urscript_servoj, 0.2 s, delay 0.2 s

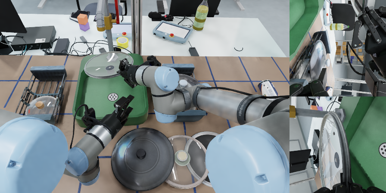R joints 110 -72 111 -186 -72 78, 589 72 274, 63 57 -53, -40 -35 -85, 4. L joints -108 -111 -145 66 77 -88, 437 24 254, 84 -51 -16, 14 -8 99, 61. Camera -11 -5 869, 62 -4 -79, -2 -100 3
servoj([1.9191, -1.2507, 1.9380, -3.2484, -1.2480, 1.3689]) # right
rq_move(244) # right
servoj([-1.8849, -1.9362, -2.5250, 1.1571, 1.3387, -1.5420]) # left
rq_move(78) # left

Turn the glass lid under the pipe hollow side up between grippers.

servoj([2.0299, -1.3604, 1.7240, -2.5952, -1.6002, 1.6110]) # right
rq_move(255) # right
